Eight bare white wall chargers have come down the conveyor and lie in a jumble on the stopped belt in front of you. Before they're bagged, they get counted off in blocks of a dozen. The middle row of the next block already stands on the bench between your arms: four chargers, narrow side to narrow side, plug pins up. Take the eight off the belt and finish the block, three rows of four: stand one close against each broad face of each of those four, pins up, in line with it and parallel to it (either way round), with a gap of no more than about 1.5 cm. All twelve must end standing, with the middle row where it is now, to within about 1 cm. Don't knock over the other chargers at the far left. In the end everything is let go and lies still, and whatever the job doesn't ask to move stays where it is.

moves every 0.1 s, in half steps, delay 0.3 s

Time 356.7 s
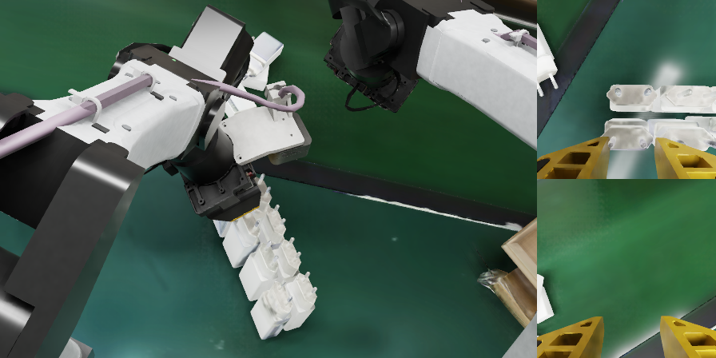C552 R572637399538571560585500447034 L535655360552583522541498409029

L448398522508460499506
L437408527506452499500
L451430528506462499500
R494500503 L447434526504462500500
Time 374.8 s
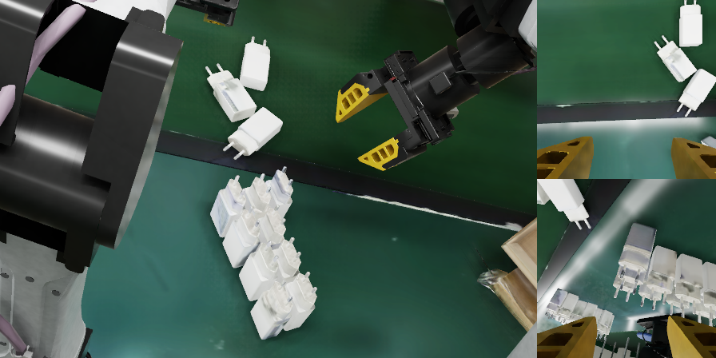C552 R563637371450587494557527423043 L512624394505592540600499490047

R550482519529482487500 L550540553498496500500
R548482517531482487500 L552542553
R544484515529482487500 L554542552498496500500
R540490514527484487500 L552542551498496502500
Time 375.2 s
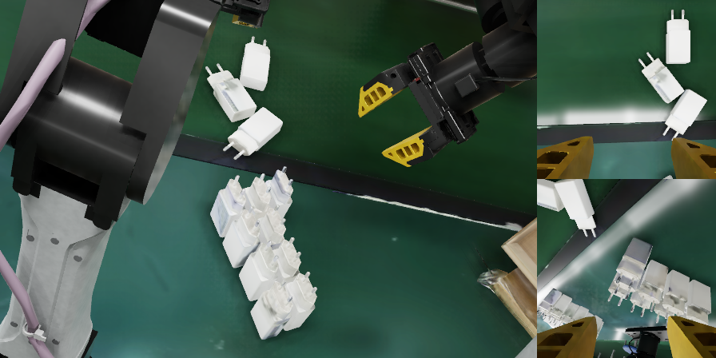C552 R568635372453588500563533430043 L520630402505592539600499490047

R531498509519488488500 L552544553496496502500
R525504505511490491500 L552546551
R521506504507494491500 L547546547496498502500
R519506504505496493500 L545550545494496503500
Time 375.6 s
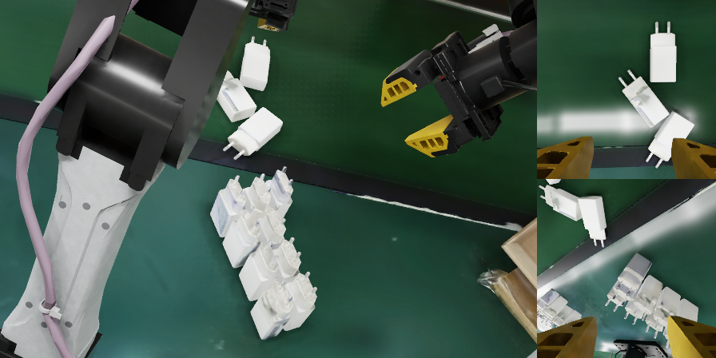C552 R574631375456589511570542443043 L530638411504593537600499491047

R516506502503498494500 L542548548494496501500
R516504502501500494500 L535544540
R515506504501500494500 L525544529496498500500
R515506504501502494500 L519542522
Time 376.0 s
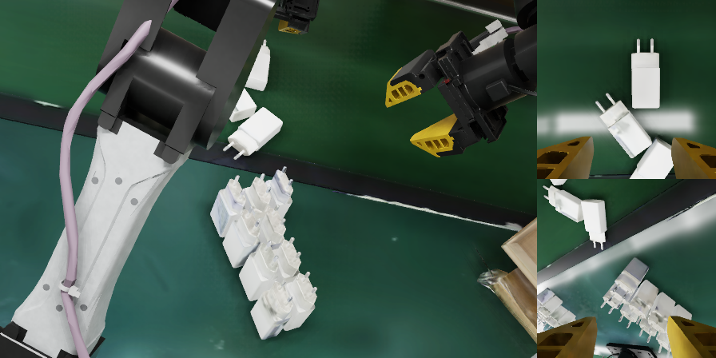C552 R575631375456589513573543447043 L537644418504594535600499491047

R512504503 L516540518496498502500
R508504501 L513532511
R504502502 L511532505
L506528503
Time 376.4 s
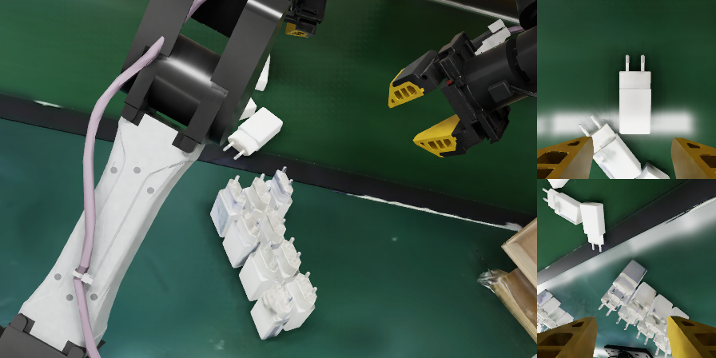C552 R576631375458589514573543447043 L542651425504594533600499492047

L504528504498500500500
L502534502
L502542498494500503500
L500544496492500503500
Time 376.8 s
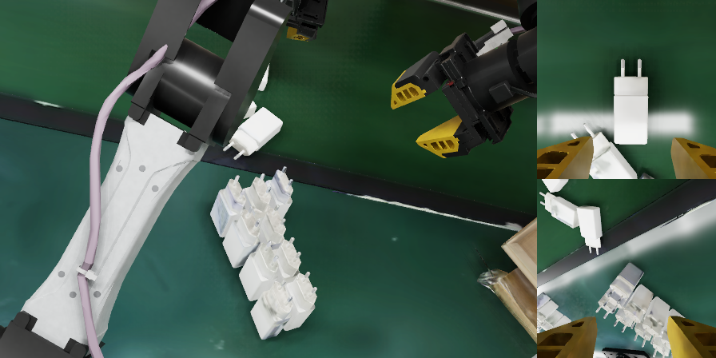C552 R577631375459590514574542447043 L543654426504594533600499492047

L499548494490500503500
L499546494492500503500
L499540494494500503500
L497532494494500503500
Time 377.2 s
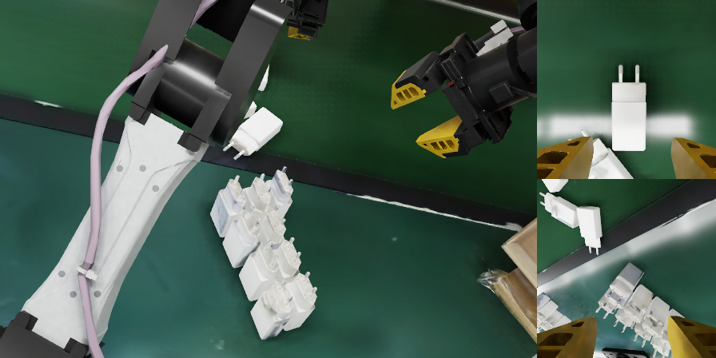C552 R577631375459590514574542447043 L544655427504594534600499492047

L497528492492500503500
L497524492494500503500
L499524494494500503500
L499522494
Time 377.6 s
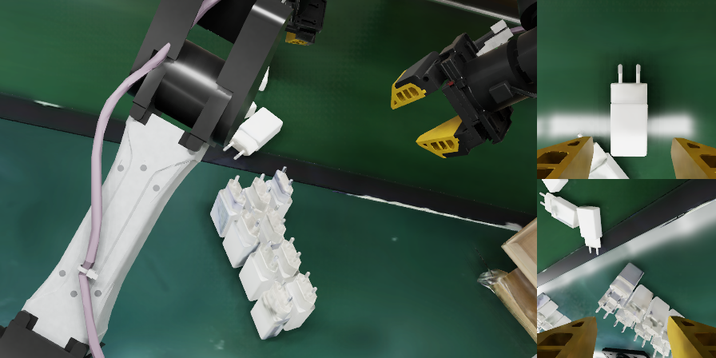C552 R577631375459590514574542447043 L544657428504594533600499492047

L499520494
L500512496
L500506498
hold
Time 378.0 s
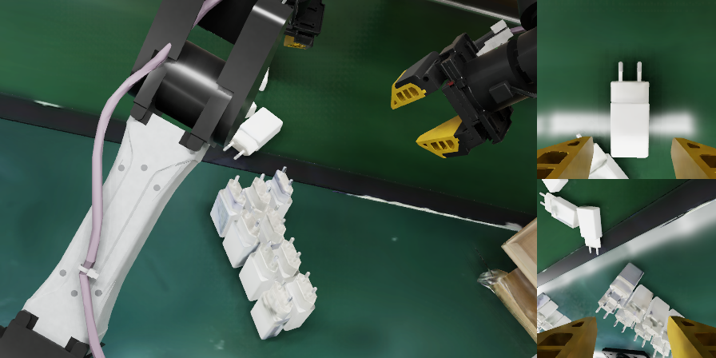C552 R577631375459590514574542447043 L544659427503595532600499492047

hold
hold
hold
L500518502
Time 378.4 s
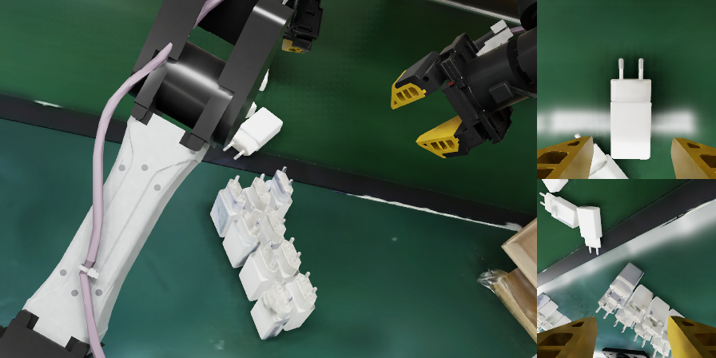C552 R577631375459590514574542447043 L543660427503595531600500492047

L501534506
L500532504
L500534502
L499530506
L499530506
L498528504
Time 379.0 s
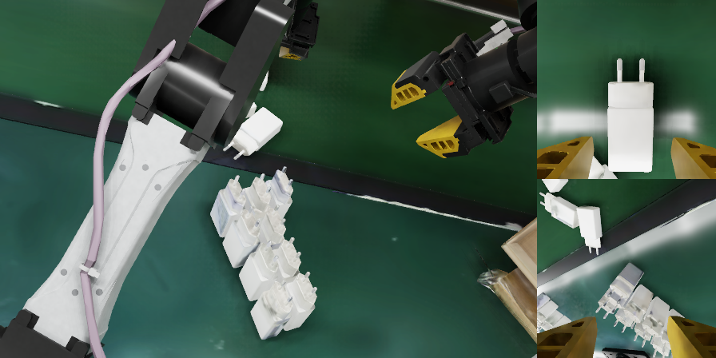C552 R577631375459590514574542447043 L544665427502595530600500492047

L498518502
L498514502
L499514506
L499518506
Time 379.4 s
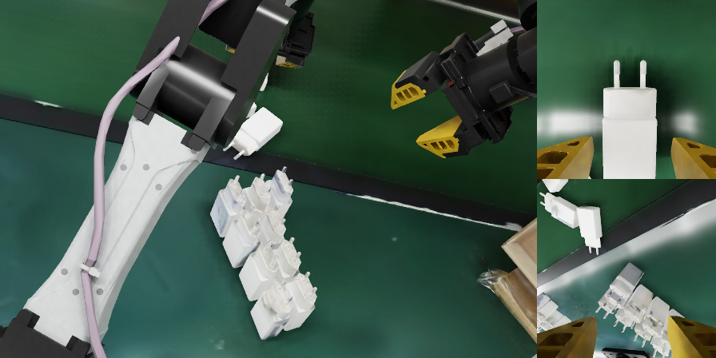C552 R577631375459590514574542447043 L544669428502595530600500492047

L498520504
L496518502
L496512502
L498506504
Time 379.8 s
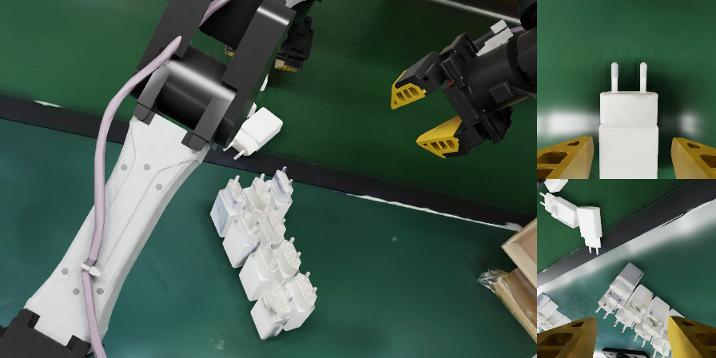C552 R577631375459590514574542447043 L544671428503595531600500492047

L498504504
L498502504
L498500504
L499500506
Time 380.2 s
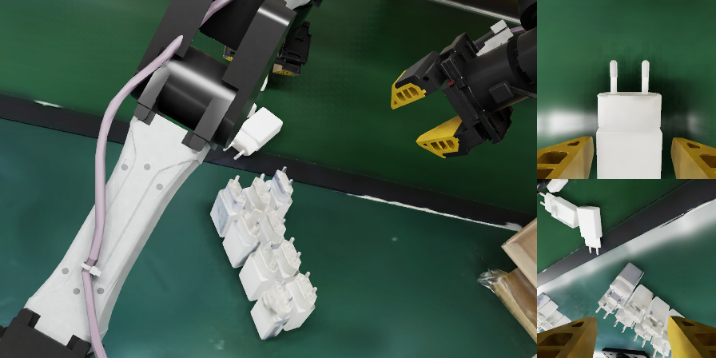C552 R577631375459590514574542447043 L544673428502595530600500492047

L498500504
hold
hold
hold
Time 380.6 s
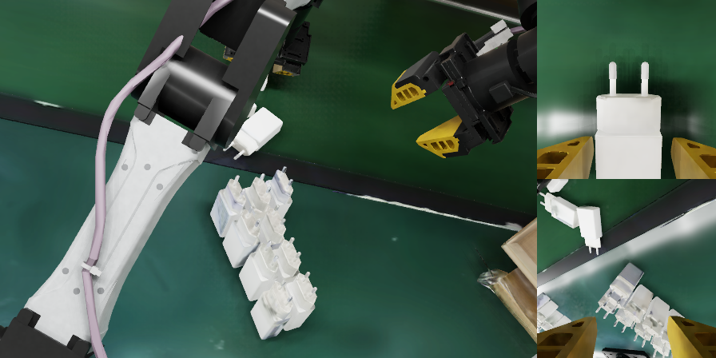C552 R577631375459590514574542447043 L544673428502595530600500492047

L500500502502502500460
L500500502502502500460
R495494507496502504500 L500480500502502500467
R491490513493506509500 L502456502504502498467
R482472534488516517509 L502424504508504497467
R473458547481524524509 L505392506511504495490
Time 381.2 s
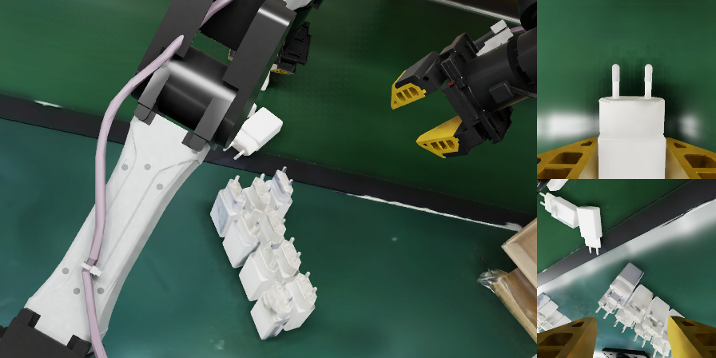C552 R577631375459590514574542447043 L544674429503595531600500492034

R467440564479530528508 L509370509523514491490
R466434570479532530500 L513352511537522486490
R462452561477534531500 L514358498543530485490
R459474547475536533500 L512378483543534487490
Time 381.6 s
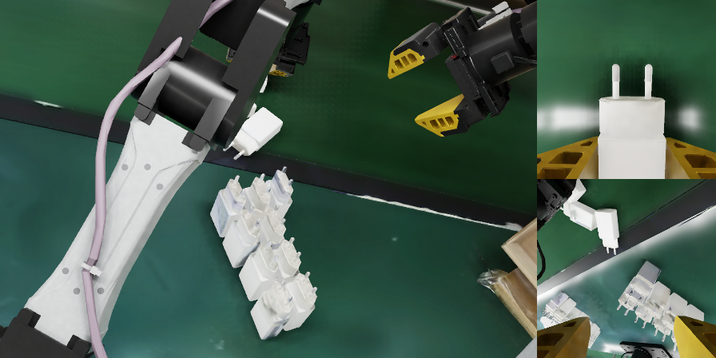C552 R574626382453587512567544440052 L543672427501596528600501492034

R458502525473532531500 L511404471539536490490
R459520509473526527500 L510424463537538492490
R466522502480516518500 L512428460537538492490
R473528489481510510500 L512422460539540490490
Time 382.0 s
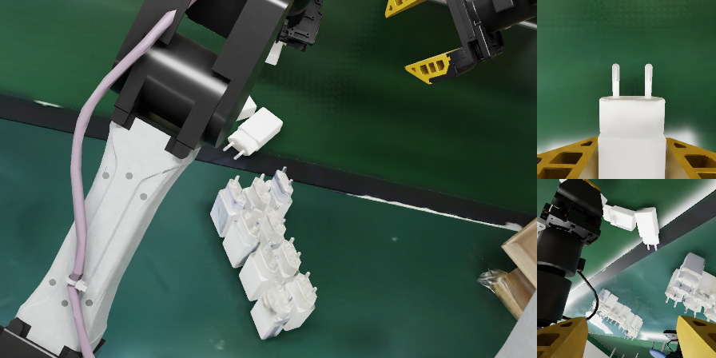C552 R570618393443581514549548427055 L545657428513587547598497479034

R479520488487504506500 L512420462539540490490
R482514486488502503500 L514420462541540489490
R485510488492500503500 L514430462539540492490
R487510487492500503500 L512436460539538492490
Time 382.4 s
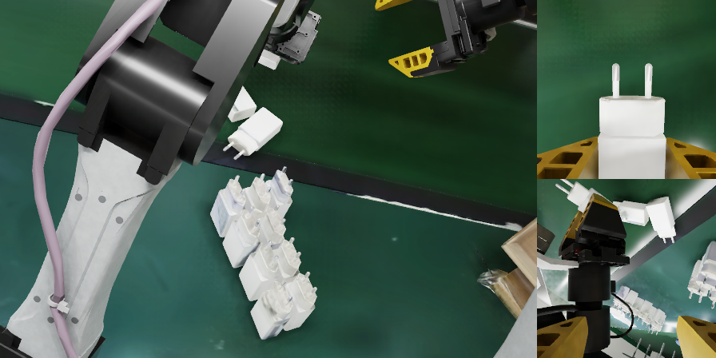C552 R567620395438577516538547420055 L546653423526577559593498462034

R487510487492498503500 L510442463539538492490
R487510487494498501500 L508444463539538490490
R489508489 L508444463539538490490
R493504491 L508446461539538490490
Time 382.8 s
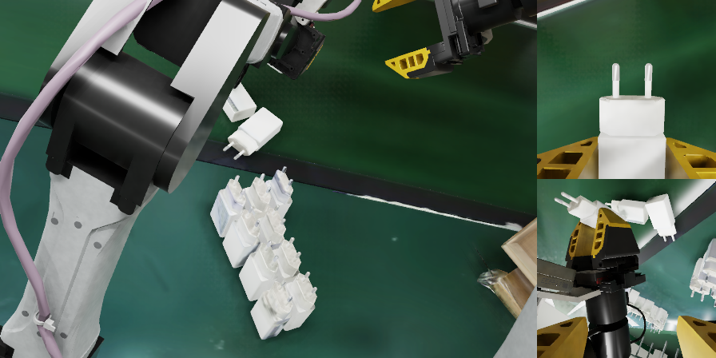C552 R566621395437576515537546419055 L549648417541563566584502446034

R498498496 L510448461541540489490
R500496498 L509452459541540491490
R500496498 L511454456541540491490
R500496500 L511454456541540489490
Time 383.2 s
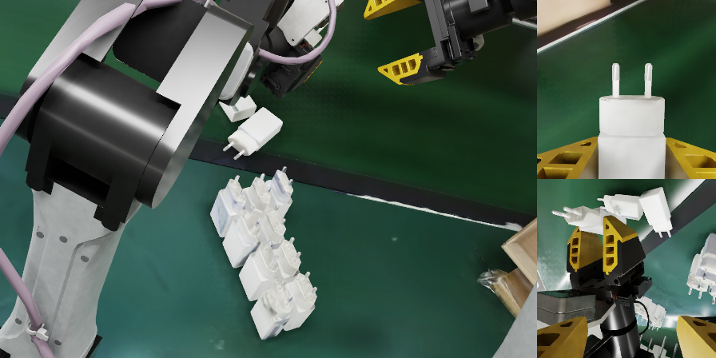C552 R565622394437576512537544418055 L550647413554550568575508435034

R500494500 L511454456541540489490
R500494500 L509462457539538492490
R500494500 L508476465526530495490
R500494500 L507488469520528496490
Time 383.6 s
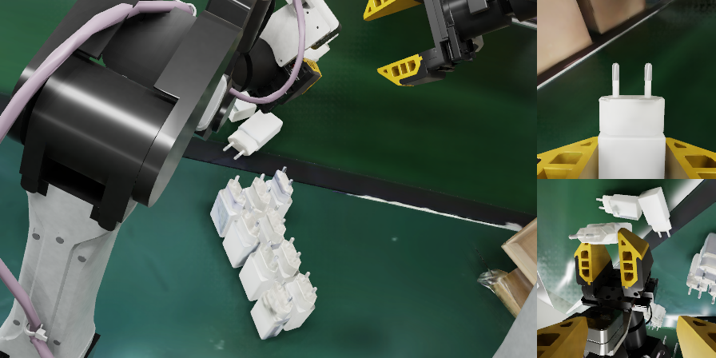C552 R565623393437577512537543418055 L552643407570530565562520424034

R502494500 L505492471520524496490
R502494500 L503494473522524496490
R502496500 L502496478516520498490
L502496478518520498490
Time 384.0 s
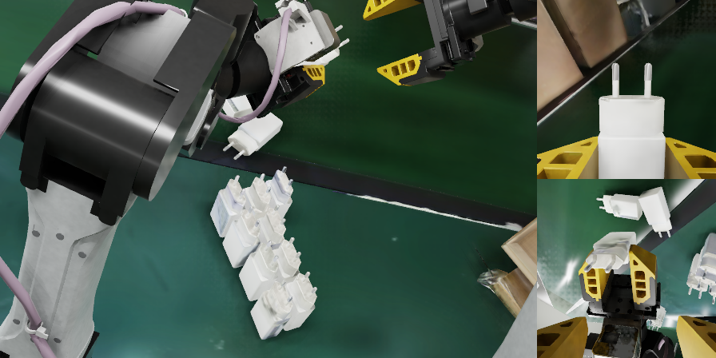C552 R565623393437576512537544418055 L553639403580516558552530420034

L501492476524522495490
L500494478520522496490
L498500482512518499490
L498496486510514499490
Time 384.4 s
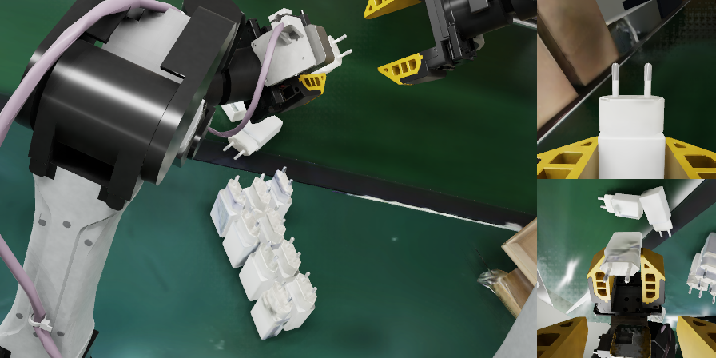C552 R565622393437576512537544418055 L554639400585508551545537419034

L497492490510510499490
L495494494506506499490
L494492497
L494490499
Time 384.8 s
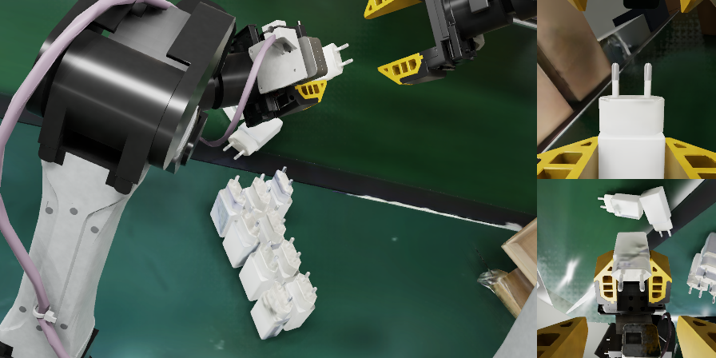C552 R565622393437576512537544418055 L555639398589503545539542418034

L494490499
L496490498
L498492498
L498492498
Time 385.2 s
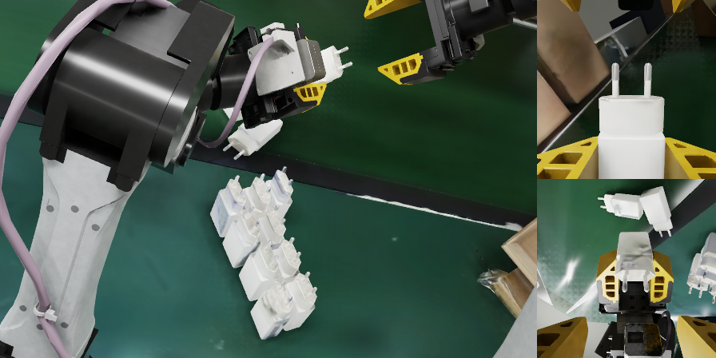C552 R565622393437576512537544418055 L555639397590503543538542417034

L498492500
L500492500
L500492500
L500494500
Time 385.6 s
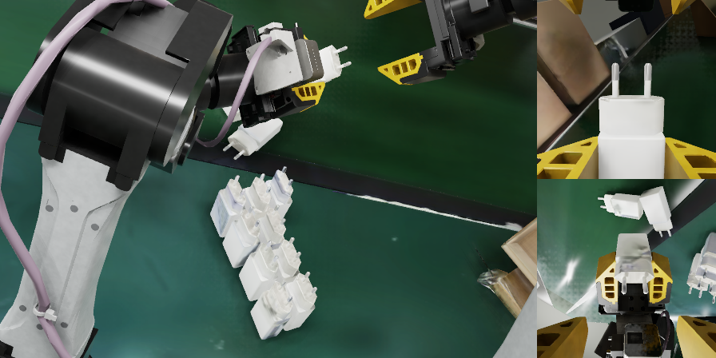C552 R565622393437576512537544418055 L554639397590503543538543418034

L500494500
L500492500
L500494500
L500494500
L500494500
L500496500
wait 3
R490510501
